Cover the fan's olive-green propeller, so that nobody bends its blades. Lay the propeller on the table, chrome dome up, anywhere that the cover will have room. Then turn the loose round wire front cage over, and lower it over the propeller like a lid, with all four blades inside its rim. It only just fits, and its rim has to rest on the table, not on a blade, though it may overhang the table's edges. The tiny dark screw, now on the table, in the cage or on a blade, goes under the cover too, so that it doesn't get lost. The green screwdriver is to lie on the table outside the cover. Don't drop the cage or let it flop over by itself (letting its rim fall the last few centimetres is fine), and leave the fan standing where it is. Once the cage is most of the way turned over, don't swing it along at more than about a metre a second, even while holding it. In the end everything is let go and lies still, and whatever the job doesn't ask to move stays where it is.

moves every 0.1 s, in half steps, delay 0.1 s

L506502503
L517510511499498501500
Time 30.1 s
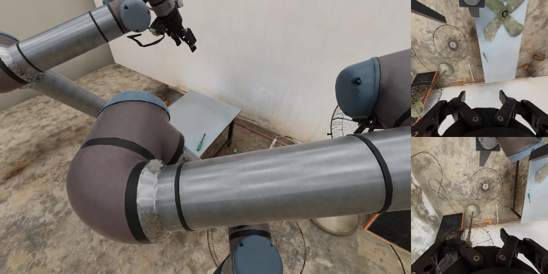C546 R607589333531589532430499571087 L481585464534587534429501570087

L537524523497496503500
L559544540494494503500
L583566558492492506500
L604592574490490507500
L621624591489488508500
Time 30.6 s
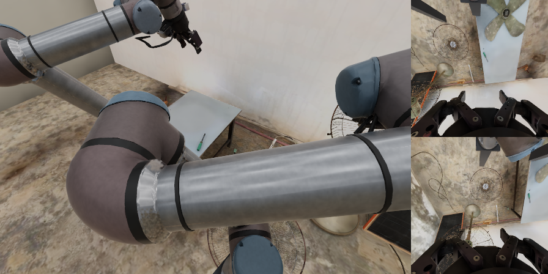C546 R607589333531589532430499571087 L488590468532589533427501569087

L631654604484484510500
L635688613483482511500
L603656589486486508500
L600682595486484508500
L593712599484484510500
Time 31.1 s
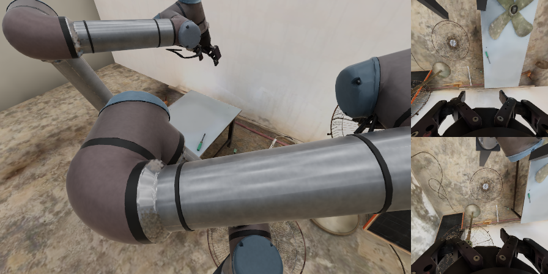C546 R607589333531589532430499571087 L506612483525592529422502563087

L571676579489486508500
L566714586486484508500
L555752586484482510500
L539708568486486508500
L528748571484484510500
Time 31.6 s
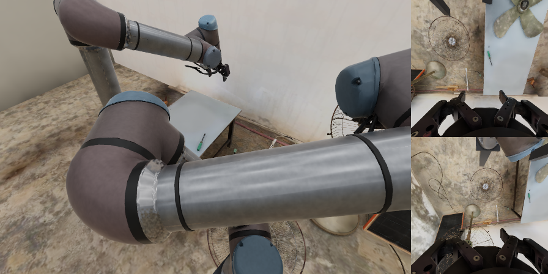C546 R607589333531589532430499571087 L518642496519595524418502557087

L513780566483482511500
L506728551486484508500
L489762545484482510500
L469786537484480510500
L469732525487484507500
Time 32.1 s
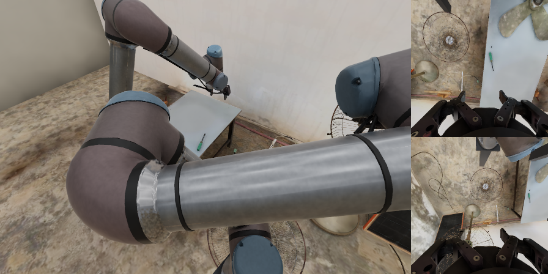C546 R607589333531589532430499571087 L520679505512598517413502549087

L452758517486484508500
L435772503484482510500
L442718498487486507500
L428734487486484508500
L414736476486484508500
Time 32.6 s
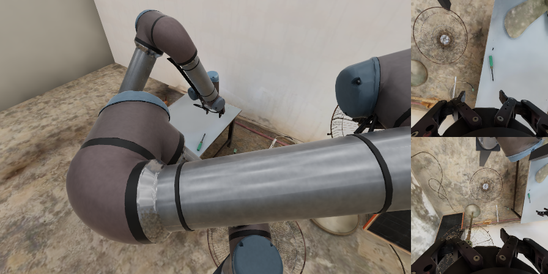C546 R607589333531589532430499571087 L513718507506599511409502541087

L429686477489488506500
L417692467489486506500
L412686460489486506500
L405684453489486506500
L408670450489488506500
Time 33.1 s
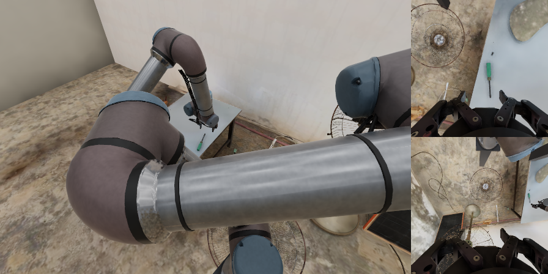C546 R607589333531589532430499571087 L503745504503600505406501535087

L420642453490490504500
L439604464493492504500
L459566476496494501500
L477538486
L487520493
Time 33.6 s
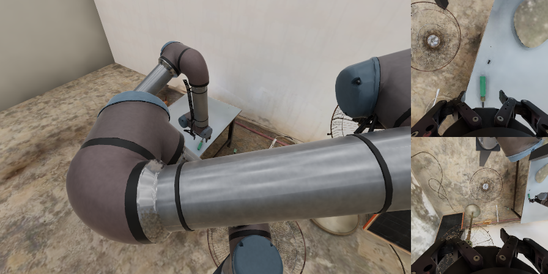C546 R607589333531589532430499571087 L491767497500600500405500530087

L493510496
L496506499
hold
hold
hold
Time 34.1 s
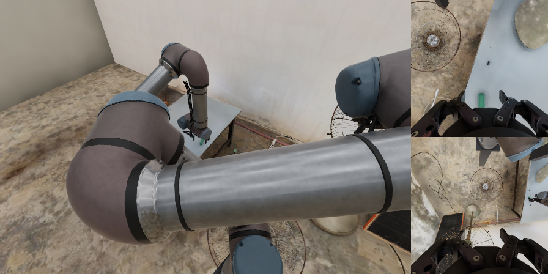C546 R607589333531589532430499571087 L490769497500600500404500529087

hold
L503506508500500500462
L506512520500500500462
L510518530500500500462
L511520537
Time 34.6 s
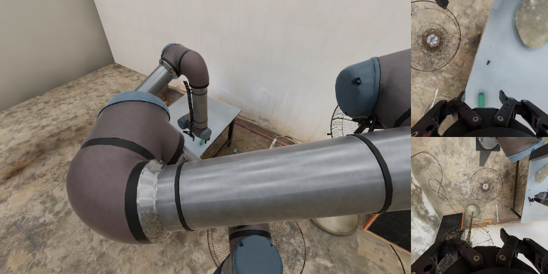C546 R607589333531589532430499571087 L490770498500600500404500529079

L513522538500500500478
L513524541500500500494
L513524541
L513522538
L511526534499500501495
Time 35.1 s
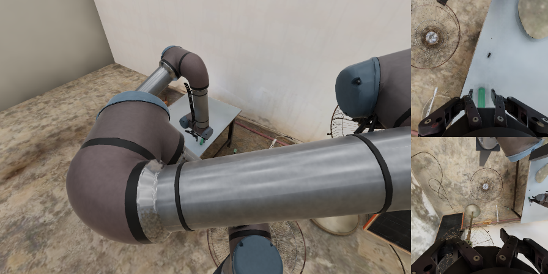C546 R607589333531589532430499571087 L492773503500600500404500529049

L510530533499500501495
L510534530499500501495
L508538528
L508540528
L506532523
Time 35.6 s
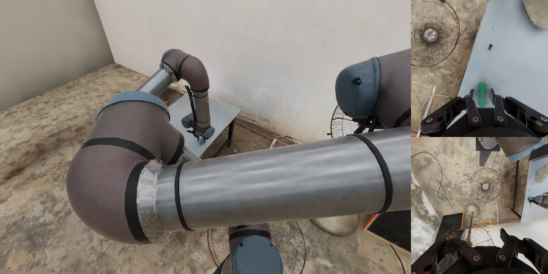C546 R607589333531589532430499571087 L493777508500600499404500529044

L504522516500500500460
L503512508500500500460
L501506504500500500460
hold
L501502501500500500470
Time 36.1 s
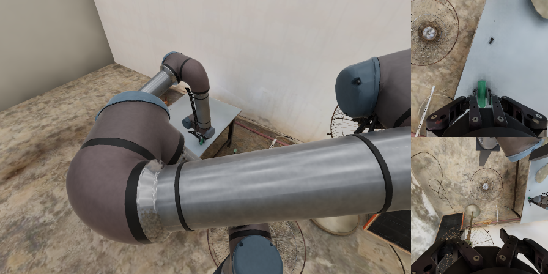C546 R607589333531589532430499571087 L494781510500600499404500529029

L500500500500500500479
L500500500500500500479
L500500500500500500479
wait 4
L500478500
L501454501
L514424523500492500490
L528400545500486500490
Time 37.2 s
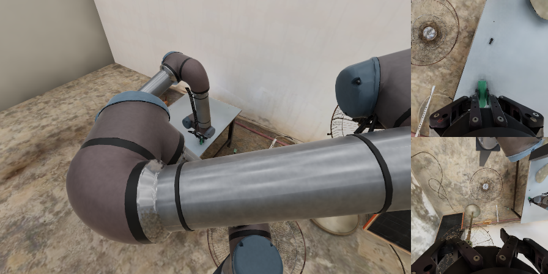C546 R607589333531589532430499571087 L494779511500600499404500528020

L546390572500476500490
L561386595500470500490
L570386610501464499490
L575388618501462499490
L569400609501466499490
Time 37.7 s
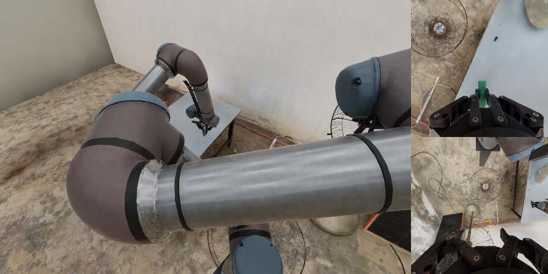C546 R607589333531589532430499571087 L501765521500600499401500517020

L562412596500468500490
L544436569500478500490
L530458544500486500490
L517474525500492500490
L510484513
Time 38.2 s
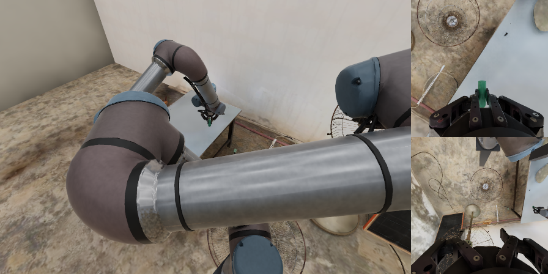C546 R607589333531589532430499571087 L509754534500600499400500502020

L506490508
L504492504
L503492503
L503494503
L503494503
L503494503
L503494503
L501494501
L501494501
L501494501
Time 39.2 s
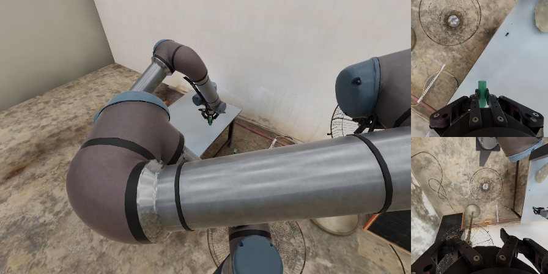C546 R607589333531589532430499571087 L509753535500600499400500501020

hold
hold
hold
hold
hold
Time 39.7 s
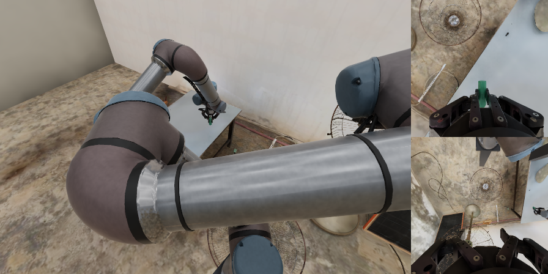C546 R607589333531589532430499571087 L510752535500600499400500501020

hold
L504504504
L513512518500496500490
L528522540500490500490
L544538564500484500490
L558552586500478500490
L568562605500474500490
L573570616500470500490
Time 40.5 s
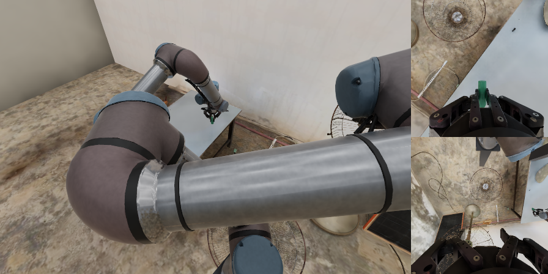C546 R607589333531589532430499571087 L515755542500600499400500495020

L573576622500466500490
L570578619500464500490
L563576615500464500490
L553572602500464500490
L544566589500468500490
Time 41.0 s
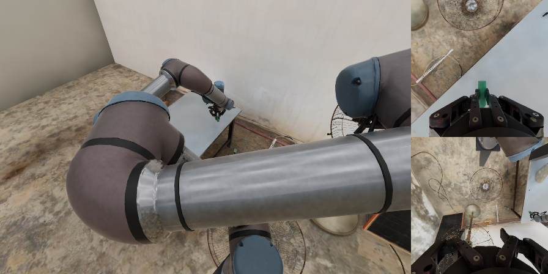C546 R607589333531589532430499571087 L526766560500600500402500478020

L532558572500470500490
L524548555500476500490
L515536538499482501490
L508526523499488501490
L503516511499494501490
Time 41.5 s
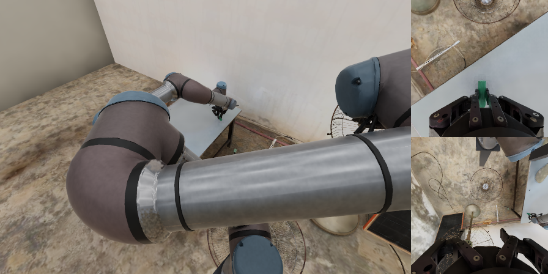C546 R607589333531589532430499571087 L531773571500600500407500464020

L500512506
L499508501
L499506501
L499506499
L499506499
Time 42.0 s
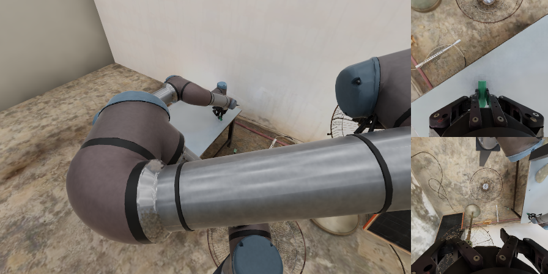C546 R607589333531589532430499571087 L531774572500600499407500462020

L499506499
L499506499
L499506499
L499506499
L499506499
L499506499
L499504499
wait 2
L500512500
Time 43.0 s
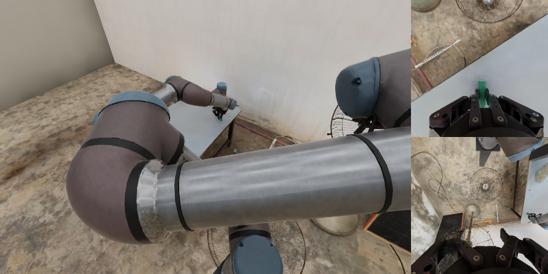C546 R607589333531589532430499571087 L531775572500600499407500462020

L500522500
L500534500
L501540501
L500536500
L500526500500500500524
L500514500500500500524
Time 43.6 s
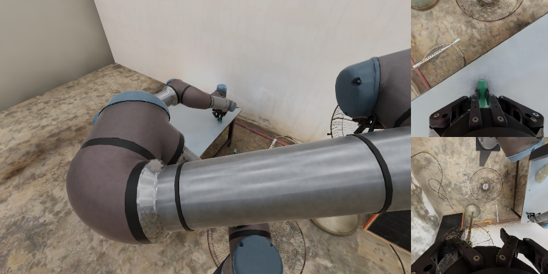C546 R607589333531589532430499571087 L531779572500600499407500462020

L500506500500500500524
L500502500500500500524
L500500500500500500517
hold
hold
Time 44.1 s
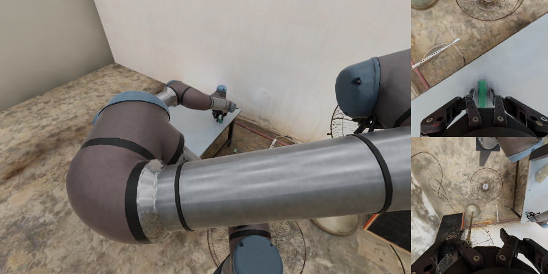C546 R607589333531589532430499571087 L531781572500600499407500462044

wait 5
L500474500
L500450500
L483416489501502499500
L469388477501506499500
L439380456501512499511
L414378436500516500511
L396380421500520500518
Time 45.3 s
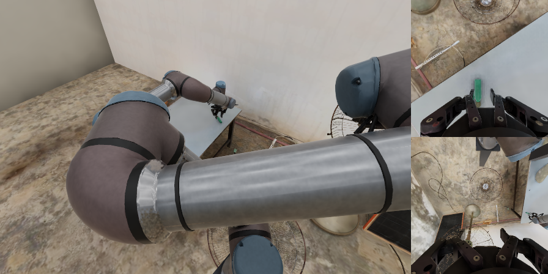C546 R607589333531589532430499571087 L527769569500600499407500464044

L415410435500516500518
L410412429500516500508
L404410426501518499514
L394402419501520499508
L384394412501522499514
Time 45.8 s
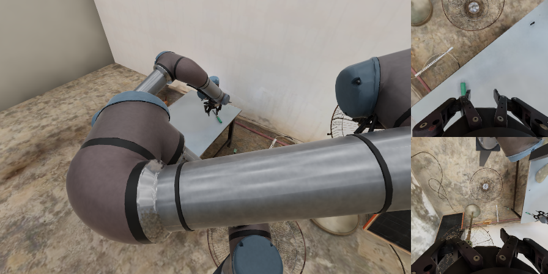C546 R607589333531589532430499571087 L513755559500600499404500473063

L408418430500516500514
L407416429500518500508
L405414428500518500514
L398408421500520500507
L403412425500518500510
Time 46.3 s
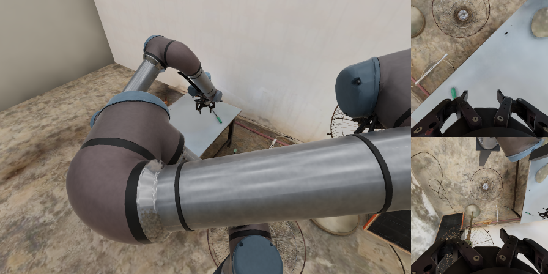C546 R607589333531589532430499571087 L498741547500600499402500483077

L411418430501516499510
L436442450503512500500
L458462469503508500500
L477478483
L489488491
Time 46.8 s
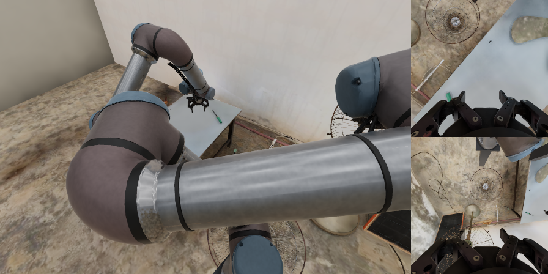C546 R607589333531589532430499571087 L487731538500600500400500490087

L494494497
L497496500
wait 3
L496502501
L476510501500502500500
L448524498500506500500
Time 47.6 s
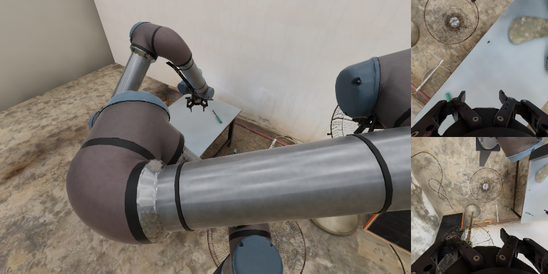C546 R607589333531589532430499571087 L485730537500600500400500491087

L412542494500512500500
L373562486500516500500
L336578474499522501500
L304590461499526501500
L277598446499530501500
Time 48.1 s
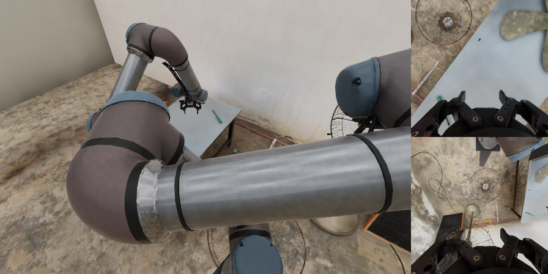C546 R607589333531589532430499571087 L471736536500600501400500497087

L256602424499532499500
L308580434499526499500
L301578416499528499500
L294576395500530500500
L275578368500534500500
